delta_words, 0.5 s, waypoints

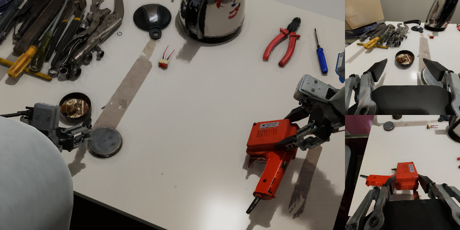R 203 867 545, -55 82 18, 34 2 94, 57. L -208 906 621, 16 44 88, 98 0 -18, 93. Camera 952, 0 83 56, 100 0 0

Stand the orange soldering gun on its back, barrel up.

R right 16 up 7 away 14 tipnear 6 ccw 3 tipright 18 close 17 L right 0 tipaway 0 open 1
